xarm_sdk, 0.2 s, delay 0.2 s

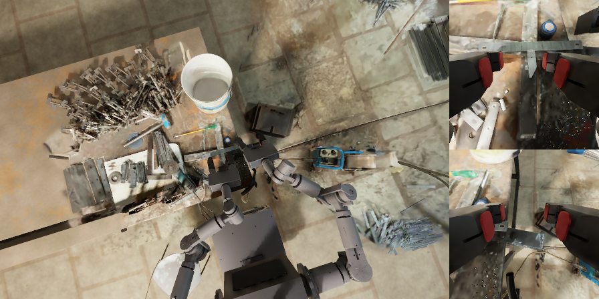R 732 -204 32, 61 4 -79, 5 -100 -1, 106. L 658 11 11, 58 -7 -81, -12 -99 0, 106. Camera 576 4 1420, 9 -3 -100, -30 -96 0
right.set_servo_cartesian([732.0, -204.5, 32.1, -179.2, -37.7, 2.2])
right.set_gripper_position(850)
left.set_servo_cartesian([657.6, 10.6, 10.5, -179.8, -36.0, -6.9])
left.set_gripper_position(850)

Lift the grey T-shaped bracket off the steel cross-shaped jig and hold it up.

right.set_servo_cartesian([732.1, -204.1, 27.7, -179.3, -37.6, 1.8])
